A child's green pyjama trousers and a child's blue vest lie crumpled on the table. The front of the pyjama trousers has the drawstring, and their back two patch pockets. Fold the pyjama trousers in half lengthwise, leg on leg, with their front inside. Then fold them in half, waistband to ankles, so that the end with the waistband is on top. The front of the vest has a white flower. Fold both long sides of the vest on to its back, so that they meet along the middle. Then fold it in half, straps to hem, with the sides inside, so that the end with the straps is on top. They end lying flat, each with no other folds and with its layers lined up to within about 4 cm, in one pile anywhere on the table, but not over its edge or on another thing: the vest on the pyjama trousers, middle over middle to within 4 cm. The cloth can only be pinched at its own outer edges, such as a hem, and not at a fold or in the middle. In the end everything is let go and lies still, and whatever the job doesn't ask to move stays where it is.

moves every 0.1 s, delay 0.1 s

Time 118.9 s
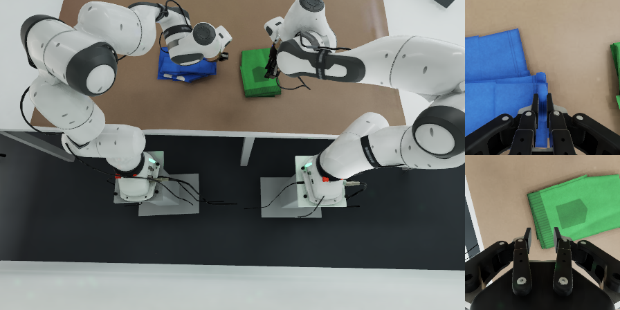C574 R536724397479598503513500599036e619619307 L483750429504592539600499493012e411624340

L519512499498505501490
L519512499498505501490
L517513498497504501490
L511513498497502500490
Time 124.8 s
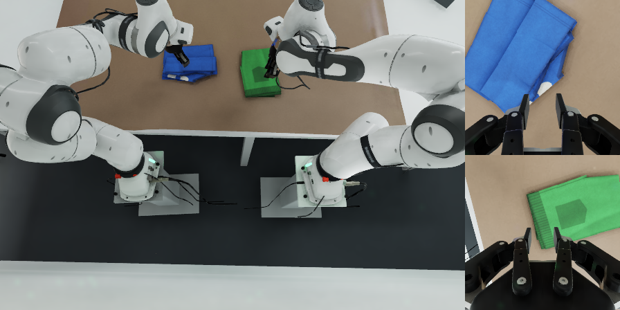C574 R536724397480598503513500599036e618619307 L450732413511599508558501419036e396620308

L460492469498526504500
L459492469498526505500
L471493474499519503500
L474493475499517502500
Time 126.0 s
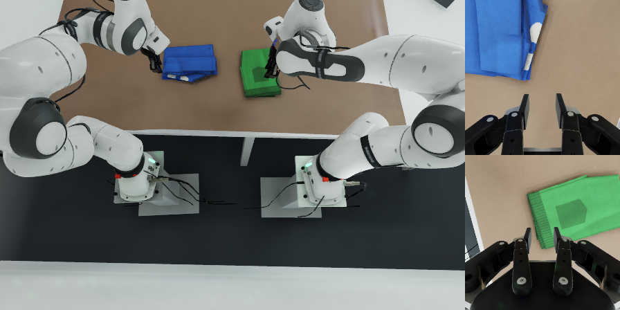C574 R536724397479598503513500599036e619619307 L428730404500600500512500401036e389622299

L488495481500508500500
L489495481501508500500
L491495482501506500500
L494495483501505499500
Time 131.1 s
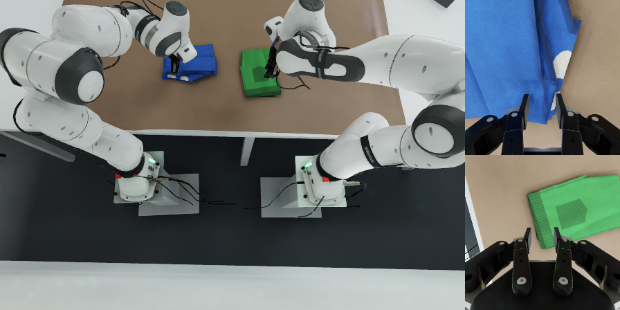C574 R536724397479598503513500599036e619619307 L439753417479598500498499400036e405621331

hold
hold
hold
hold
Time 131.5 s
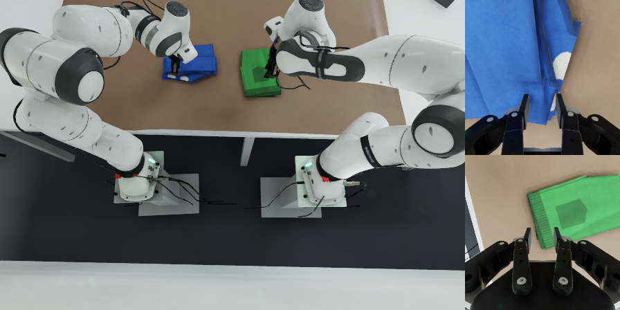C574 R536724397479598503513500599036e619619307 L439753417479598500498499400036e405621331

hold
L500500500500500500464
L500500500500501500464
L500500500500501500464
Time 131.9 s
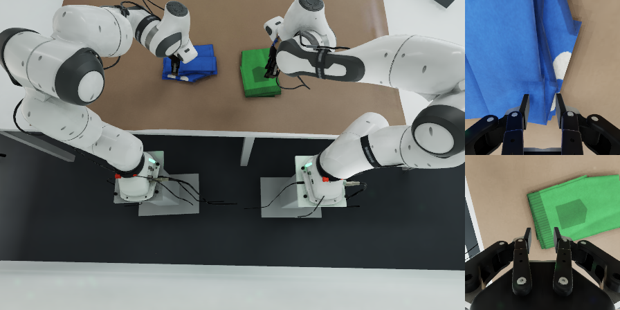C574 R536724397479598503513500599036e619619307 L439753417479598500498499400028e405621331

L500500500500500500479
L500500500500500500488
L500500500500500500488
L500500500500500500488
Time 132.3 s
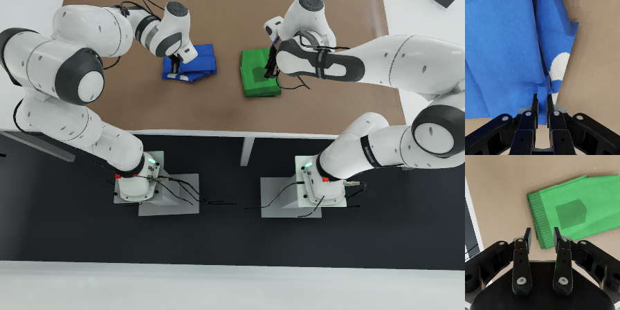C574 R536724397479598503513500599036e619619307 L439753417479598500497499400012e405621331

hold
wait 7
L500484507
L500468513
L500451515
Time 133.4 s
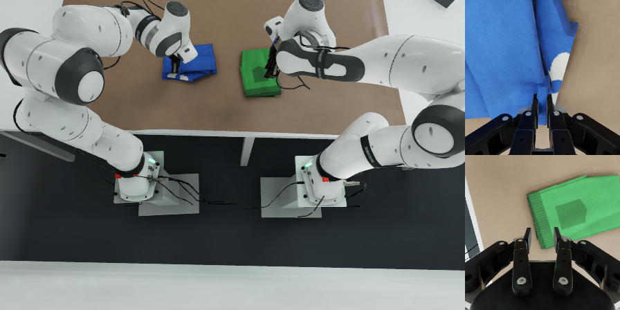C574 R536724397479598503513500599036e619619307 L439753417479598500498500400012e405621331

L500439513
L500432504
L500430495
L501447490498501498490
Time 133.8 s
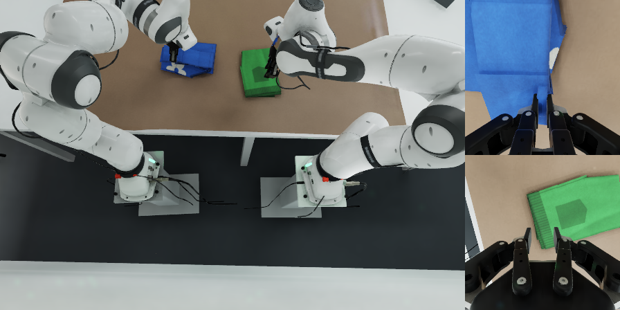C574 R536724397479598503513500599036e619619307 L439739423477597501498501400012e404620328

L503466489498501497490
L504482489497501497490
L504491490497501497490
L504493490497501497490
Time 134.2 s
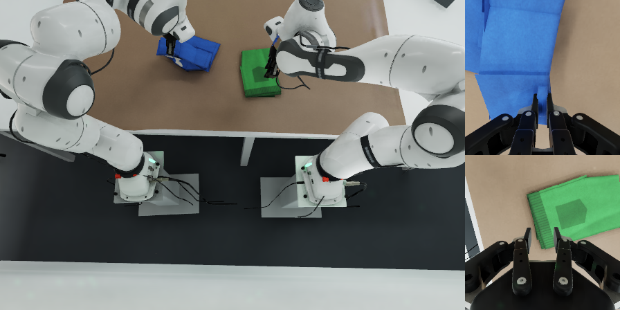C574 R536724397479598503513500599036e619619307 L438730423477597503498502400012e402620322

L504493490497501497490
L503493492497501498490
L501493495
L501494497
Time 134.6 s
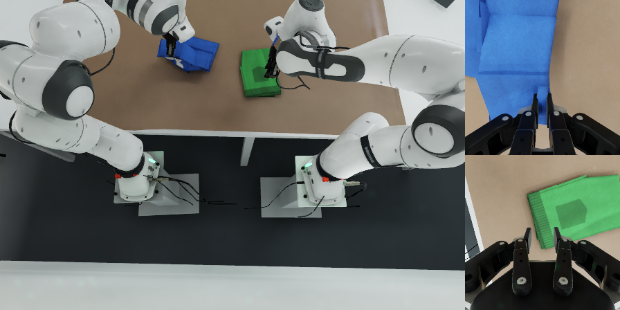C574 R536724397479598503513500599036e619619307 L439730421478598500498499400012e402620322

L501496499
hold
hold
hold
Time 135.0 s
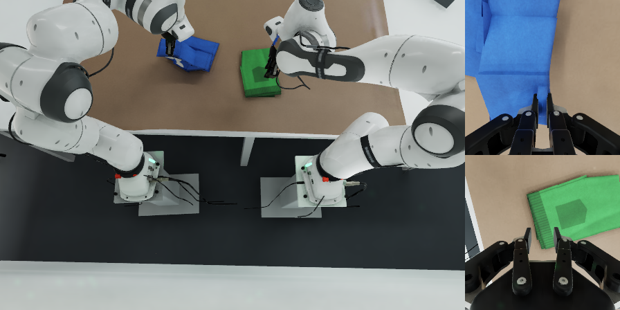C574 R536724397479598503513500599036e619619307 L439728420479598500497499400012e401620320

hold
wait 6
L495503488499503500490
L490505476497506500490
L485509464496508500490
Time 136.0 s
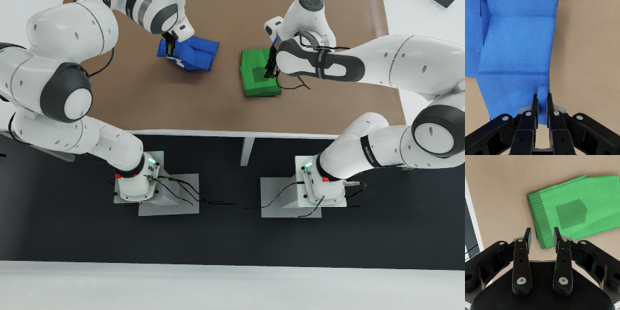C574 R536724397479598503513500599036e619619307 L439728420479598500497499400012e401620320

L480510457496509500490
L478513454497509500490
L477516454497509499490
L477521457497508499490
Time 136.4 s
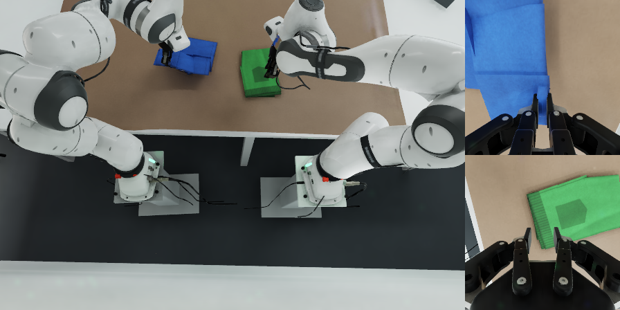C574 R536724397479598503513500599036e619619307 L435732409477597495487492401012e399620315

L478525461497507498490
L481530466498506498490
L483533468498505498490
L486536471499504498490
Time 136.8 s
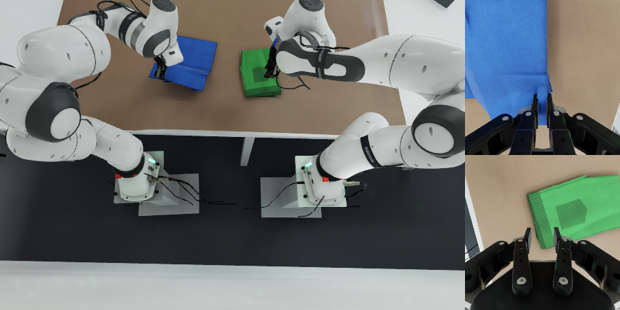C574 R536724397479598503513500599036e619619307 L429740398475596491481486403012e397620310

L487538474500504498490
L489539477502503498490
L489540479502502498490
L491529486502502499490
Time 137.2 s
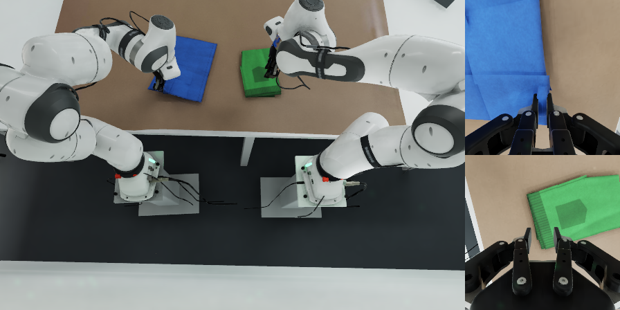C574 R536724397479598503513500599036e619619307 L426751390476596489478483404012e396620309

L493518493
L495509499502501500524
L496505502503501500524
L496505503503501500524
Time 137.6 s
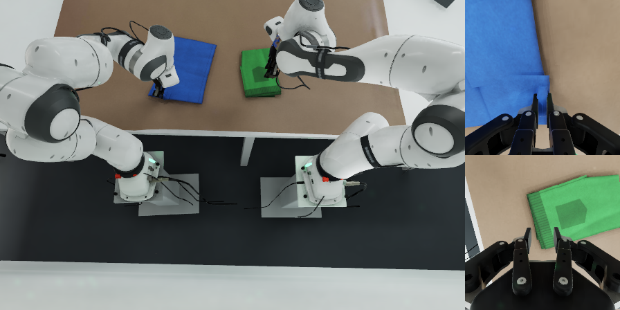C574 R536724397479598503513500599036e619619307 L425756387477597489477484404016e396620309

L496504501502501500516
L497503500
hold
hold
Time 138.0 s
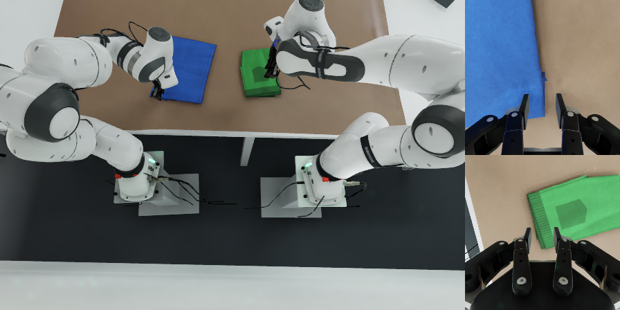C574 R536724397479598503513500599036e619619307 L424757388477597491476485404036e396620310

hold
hold
hold
hold
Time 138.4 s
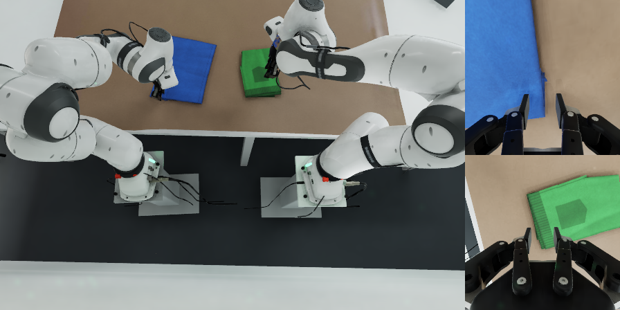C574 R536724397479598503513500599036e619619307 L424757388477597491476485404036e396620310

hold
L503488501
L505478502
L509460504
L512445504
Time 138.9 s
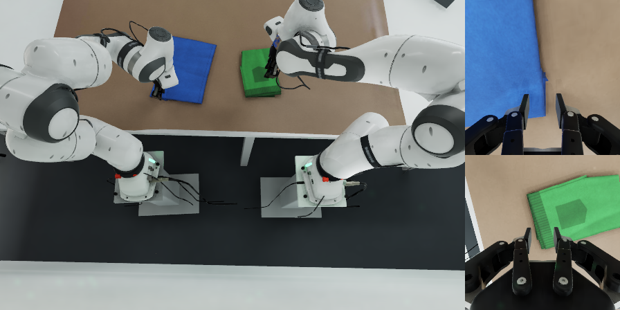C574 R536724397479598503513500599036e619619307 L425755388476597492476486404036e395620309

L520438504500493498500
L528438502500488495500
L534453500500482493500
L538468499499479491500
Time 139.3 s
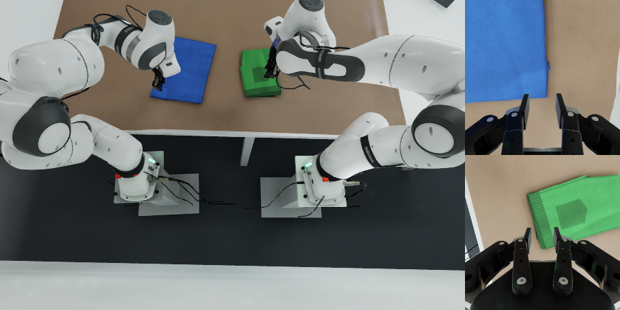C574 R536724397479598503513500599036e619619307 L429740391478597492483488402036e392621303

L539483498499477491500
L540490498499476491500
L540494500499476491500
L542496502500476491500
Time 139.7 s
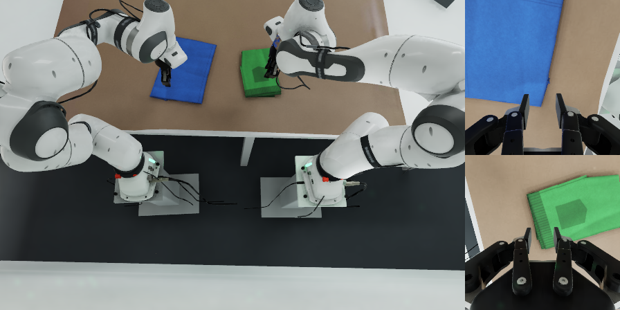C574 R536724397479598503513500599036e619619307 L439734391489599490505491401036e391621301

L543497504501476491500
L544498505502475491500
L545499505502475491500
L545500505502476492500e507497511
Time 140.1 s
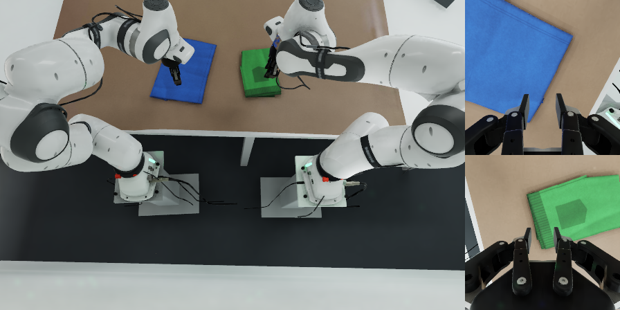C574 R536724397479598503513500599036e619619307 L449732392500600493530494405036e392621301

L544501505503476492500
L544502504503476492500
L544503504503476492500
L542504503503476493500
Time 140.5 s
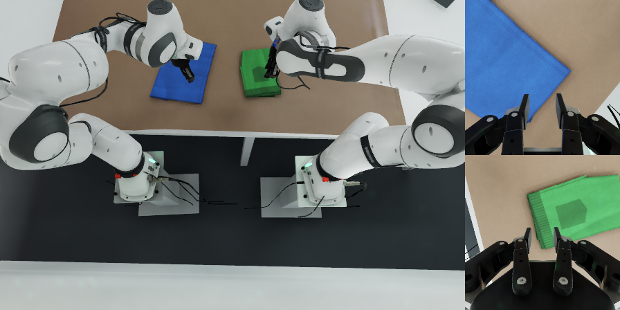C574 R536724397479598503513500599036e619619307 L460731394508600501553496415036e392621301

L541504503504476493500
L541504503505476494500
L540504504505476495500
L538504505505475495500
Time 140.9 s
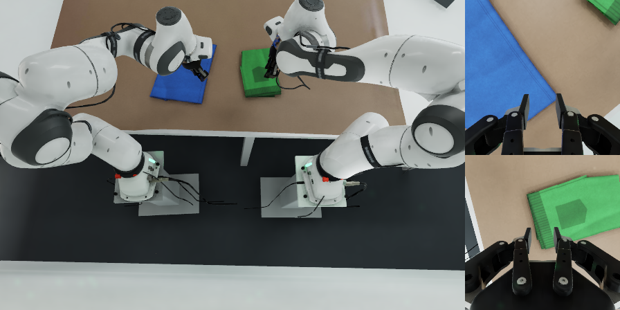C574 R536724397479598503513500599036e619619307 L471730395513599511572498431036e395621301

L534505507505477496500
L529505508504480497500
L524505509504483499500
L517505509502489500500
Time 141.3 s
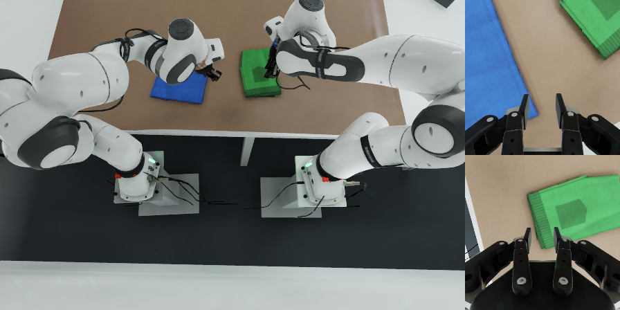C574 R536724397479598503513500599036e619619307 L481730395514597521586498450036e399621300

L516504509501491500500
L516503510501492500500
L516503510501492500500
L517503509501493501500
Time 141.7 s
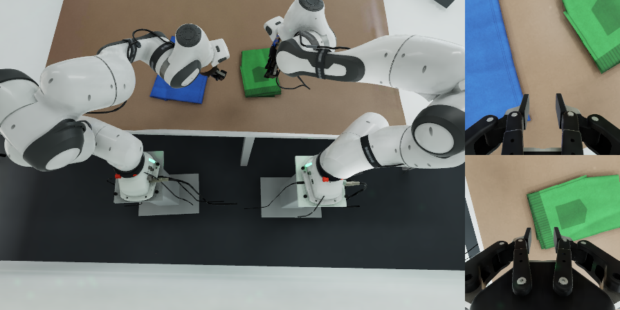C574 R536724397479598503513500599036e619619307 L484730396513596526591499459036e401621300

L517504508501493501500
L517504508501493500500
L515504508500495500500
L512504507499497500500
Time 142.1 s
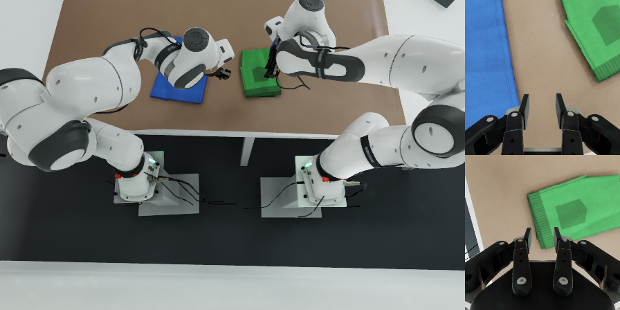C574 R536724397479598503513500599036e619619307 L487730396510595529594500466036e404621300

L509504507
L507505506
L507505506
L507505506
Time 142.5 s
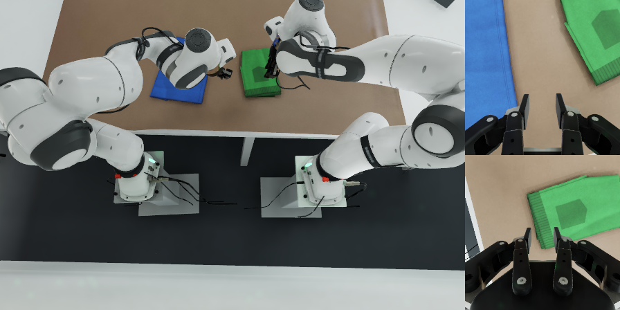C574 R536724397479598503513500599036e619619307 L488730397510595530595500468036e405621301

L507504505
L505503504
L503502502
hold
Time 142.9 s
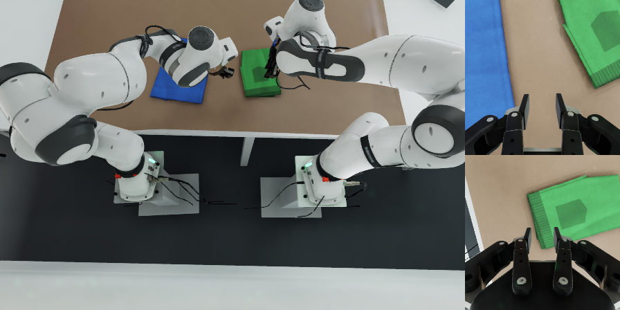C574 R536724397479598503513500599036e619619307 L489731398510595529595500468036e407621303

hold
L498498498
L498498498
L498498498
L497498498
L497498499
L497498499
L497498499
L490504508497498502500
L484509517493496503500
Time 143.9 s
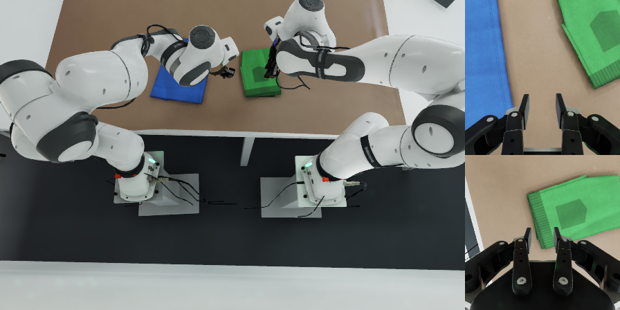C574 R536724397479598503513500599036e619619307 L490732399510596528595499468036e407621305

L478514527490495504500
L478518533488495503500
L482522536486496503500
L484526536484497502500
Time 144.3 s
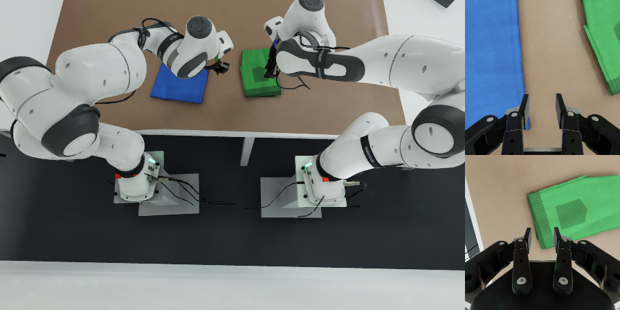C574 R536724397479598503513500599036e619619307 L482733404504597523597502475036e408621309

L486528536483497502500
L487529536484497502500
L489534533485498501500
L492536528487499501500
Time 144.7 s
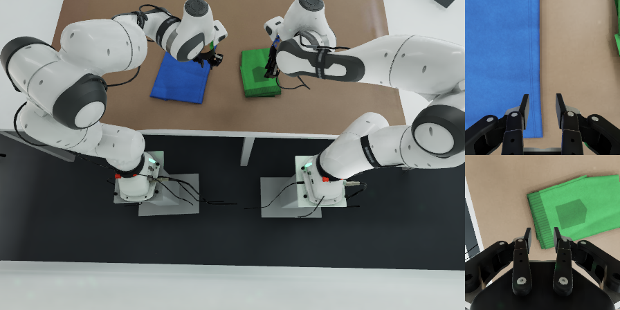C574 R536724397479598503513500599036e619619307 L475739414500599510598502480036e410621322

L497531519490500500500
L501530512493501500500
L503528507495502499500
L503526505497501499500
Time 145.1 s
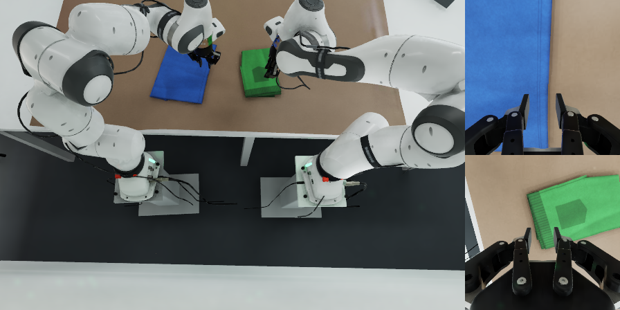C574 R536724397479598503513500599036e619619307 L473747419499600502598502482036e411622334

L503524505
L503521505
L502520505
L502520504
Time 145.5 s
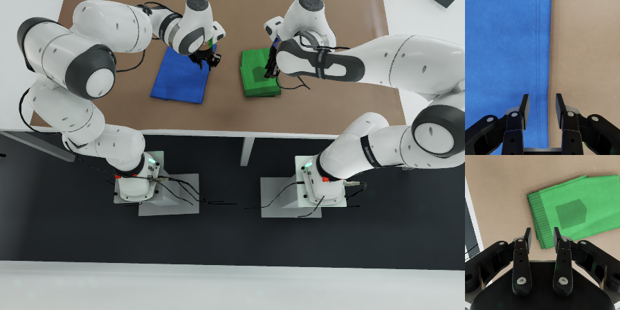C574 R536724397479598503513500599036e619619307 L473751419499600501598501481036e411623338

L502520504
L502521503
L502520503
L502518502
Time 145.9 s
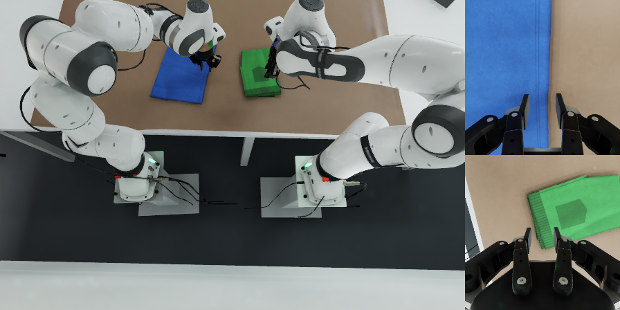C574 R536724397479598503513500599036e619619307 L473753419499600501598501481036e412624340

L502515502
L501513502
L501511502
L501511502
